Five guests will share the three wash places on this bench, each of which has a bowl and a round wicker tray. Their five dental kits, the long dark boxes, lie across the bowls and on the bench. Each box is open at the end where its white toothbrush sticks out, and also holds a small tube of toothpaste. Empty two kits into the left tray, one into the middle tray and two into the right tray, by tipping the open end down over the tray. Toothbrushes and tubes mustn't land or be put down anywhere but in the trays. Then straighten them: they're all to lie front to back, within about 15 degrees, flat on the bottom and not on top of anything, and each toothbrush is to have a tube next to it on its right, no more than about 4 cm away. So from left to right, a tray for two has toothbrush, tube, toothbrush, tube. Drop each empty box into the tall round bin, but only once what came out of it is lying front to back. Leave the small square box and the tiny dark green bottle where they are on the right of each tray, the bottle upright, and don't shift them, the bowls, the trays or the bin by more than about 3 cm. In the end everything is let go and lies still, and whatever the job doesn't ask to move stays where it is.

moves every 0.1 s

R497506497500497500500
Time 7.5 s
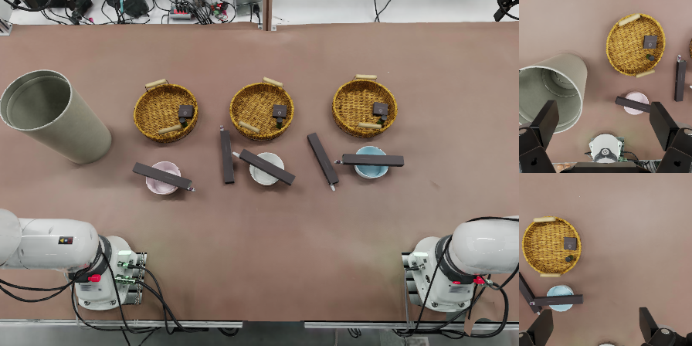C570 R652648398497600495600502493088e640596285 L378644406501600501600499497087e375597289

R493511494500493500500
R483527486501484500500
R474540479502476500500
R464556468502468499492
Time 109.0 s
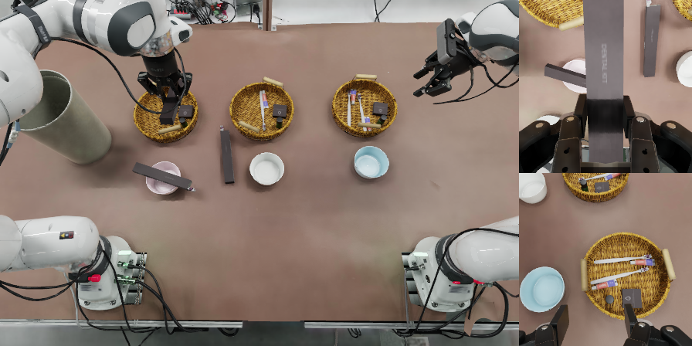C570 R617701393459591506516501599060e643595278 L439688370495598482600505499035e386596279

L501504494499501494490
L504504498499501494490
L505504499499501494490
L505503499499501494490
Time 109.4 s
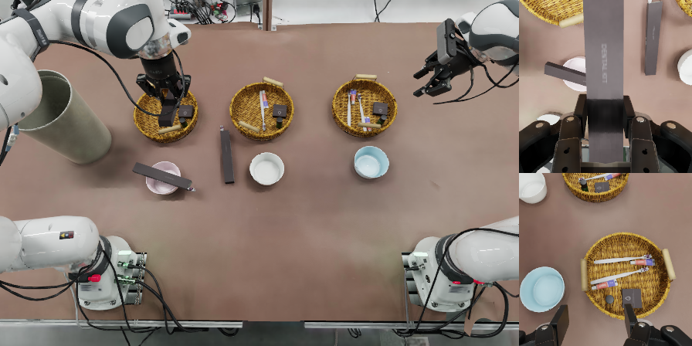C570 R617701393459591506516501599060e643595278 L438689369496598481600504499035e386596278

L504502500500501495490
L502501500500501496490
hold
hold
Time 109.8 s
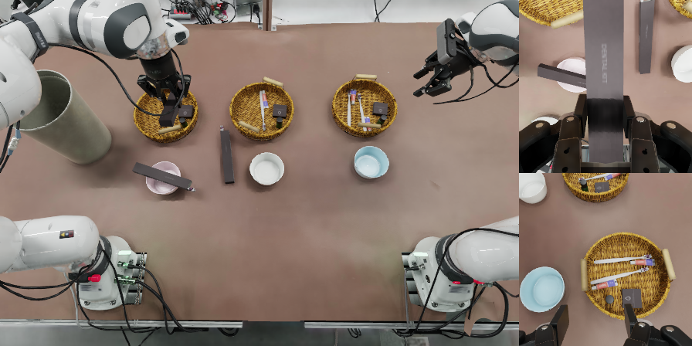C570 R617701393459591506516501599060e643595278 L439690369500598481600499498035e386596278

hold
hold
hold
hold
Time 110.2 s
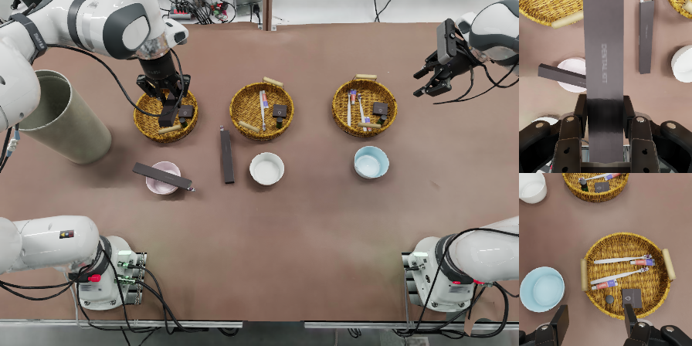C570 R617701393459591506516501599060e643595278 L439689369500598482600500498035e386596277

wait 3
L495498501
L488496501499500500490
L470489502497500500490
L453483501495500500490
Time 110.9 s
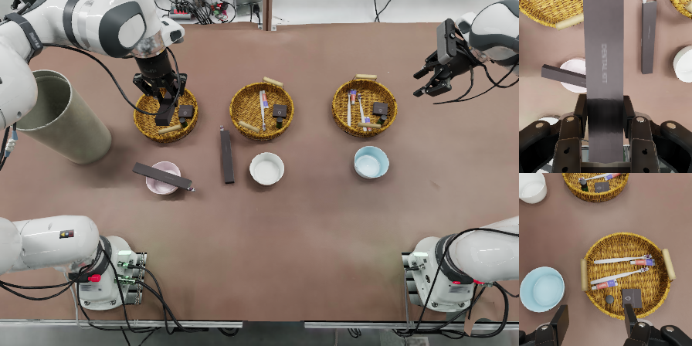C570 R617701393459591506516501599060e643595278 L435688370500598481600499498035e386596276

L433474501492500501490
L421468501491500501490
L415463501490500501490
L413461503490500501490
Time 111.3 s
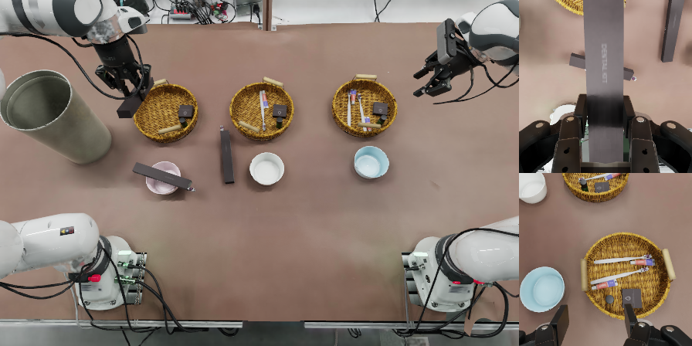C570 R617701393459591506516501599060e643595278 L413680370503596473600497499035e384595274

L411462505489501502490
L408463506489501504490
L407466508489502504490
L407469511488502504490
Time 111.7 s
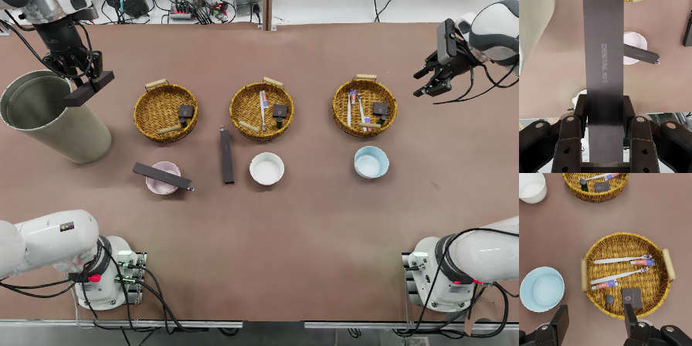C570 R617701393459591506516501599060e643595278 L390671369504594467600496499035e382595275

L406475514487501504490
L404480517487501504490
L406490518487501504490
L408497519488501503490
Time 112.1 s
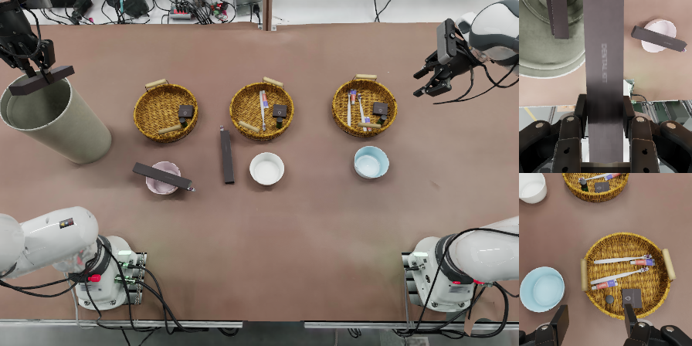C570 R617701393459591506516501599060e643595278 L364663371503592460600496498035e377596283

L420511518489501503490
L429522516490501504490
L446531513491501504490
L458536512493501505490
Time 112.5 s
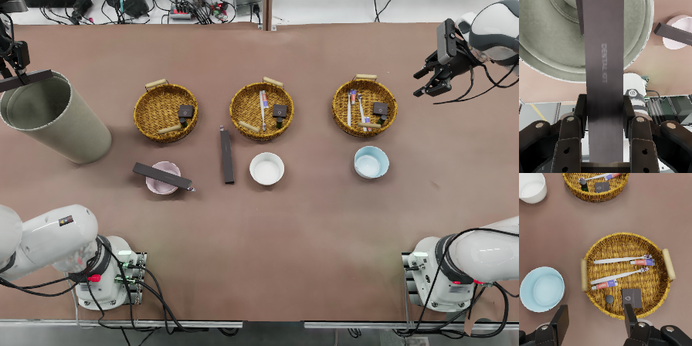C570 R617701393459591506516501599060e643595278 L344669374504589454600494498035e370598293

L469531511495501505490
L475525509496501505490
L480516506497501505490
L482510503497501505490
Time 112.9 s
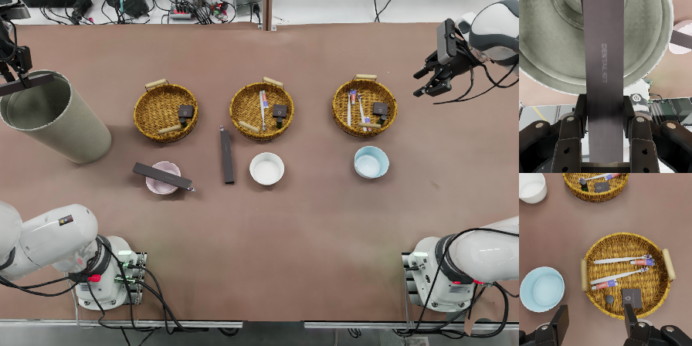C570 R617701393459591506516501599060e643595278 L340675376505588453600494499035e367599297

L484507502497502506525
L485506502497502506525
L485506502497502506525
L485506502497501506519
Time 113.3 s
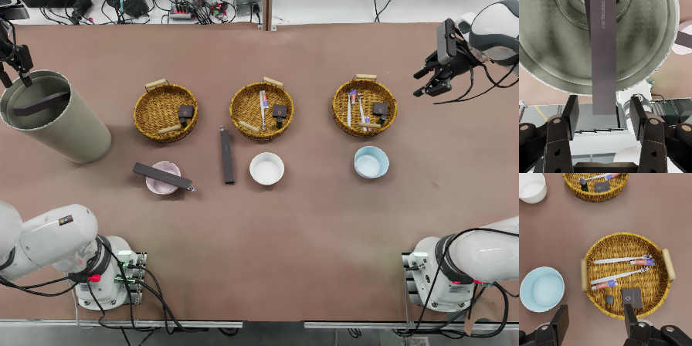C570 R617701393459591506516501599060e643595278 L339675376503588452600496498056e367599297

L489506502497501504508
L493506503498501503500
L497504504
L500500504
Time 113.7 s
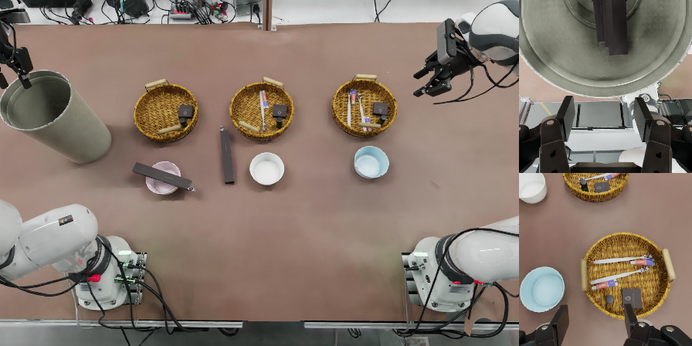C570 R617701393459591506516501599060e643595278 L336677376500587451600498497060e367600299

L501497503
L501496502
L501496502
L501497500
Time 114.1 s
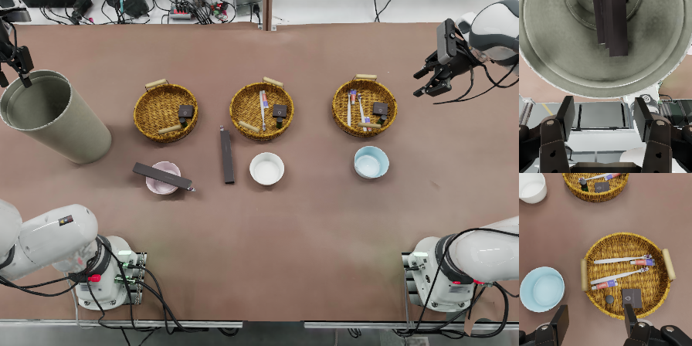C570 R617701393459591506516501599060e643595278 L336677377499587451600499496060e367600299

L501498499
L501499498
L501500498
L501500498
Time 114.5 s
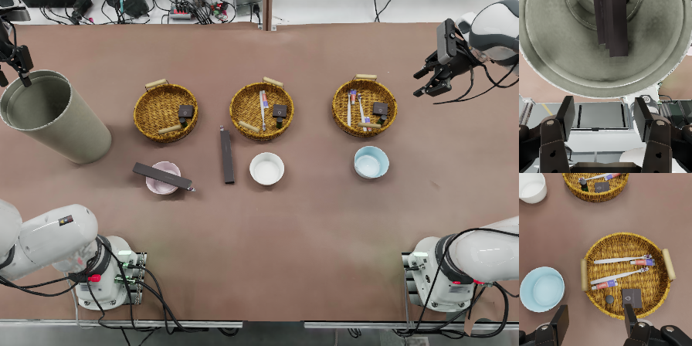C570 R617701393459591506516501599060e643595278 L336677377499587451600499497060e367600299

L501500498
hold
hold
hold
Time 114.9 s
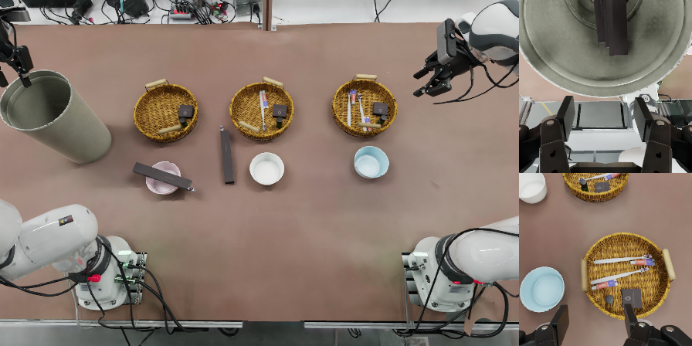C570 R617701393459591506516501599060e643595278 L336676376500587451600499497060e367600299

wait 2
L507501497501496500500
L514501494502493500500
L532503486506485500500
L549505478510478499500
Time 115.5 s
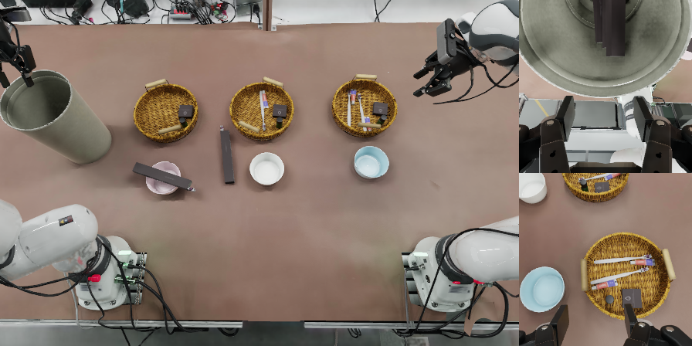C570 R617701393459591506516501599060e643595278 L340677376502587451600501506060e368599297

L569509467515469501500
L580511458519463503500
L583522452520461506500
L581532449520461508500
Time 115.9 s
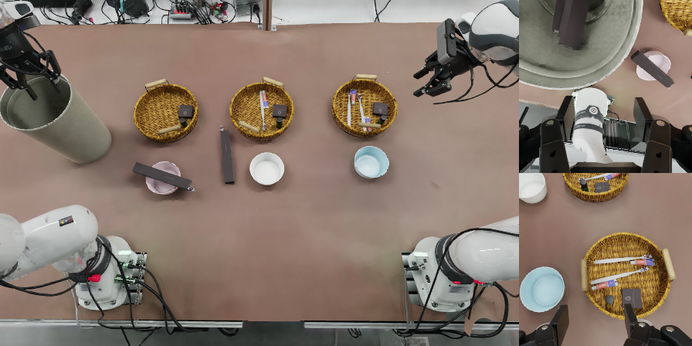C570 R617701393459591506516501599060e643595278 L361680369513593465592501539060e377596280

L574550451518463509500
L568563454517465509500
L562572458515466509500
L558575461514466510500
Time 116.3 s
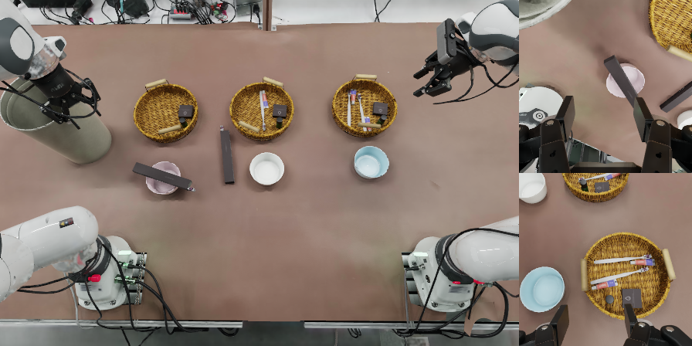C570 R617701393459591506516501599060e643595278 L383696358512597481574503567060e389598256

L554574463513466511500
L552572465513466511500
L547570467512469511500
L541569470511471511500
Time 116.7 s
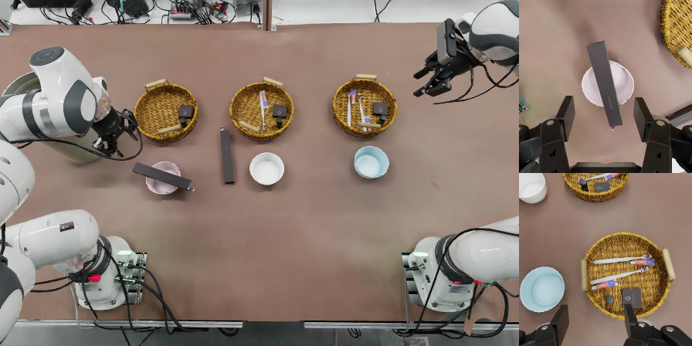C570 R617701393459591506516501599060e643595278 L403718348505599491550505586060e396603244

L530562476510477509500
L522556482508482506500
L511542490506488503500
L506533495504492500500
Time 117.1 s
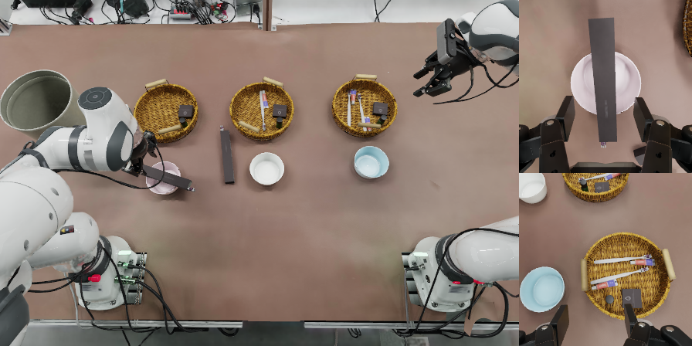C570 R617701393459591506516501599060e643595278 L412733342498600497537503593060e398605242

L501521499503494498500
L498514501502495498500
L495509501502495498500
L494506502503496499500
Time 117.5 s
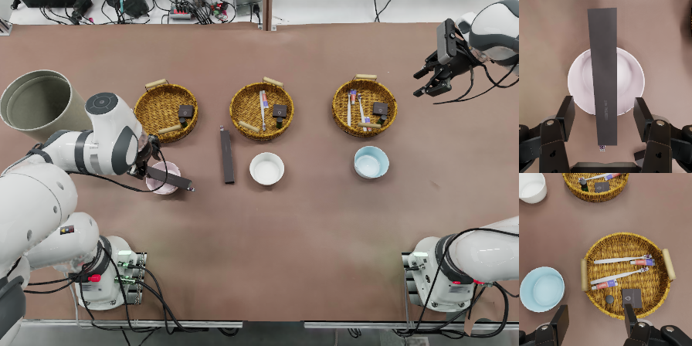C570 R617701393459591506516501599060e643595278 L413736341498600497536504593060e398603245

L493504503503496499500
L493504503504496499500
L493504501503496499500
L494503500502498500500
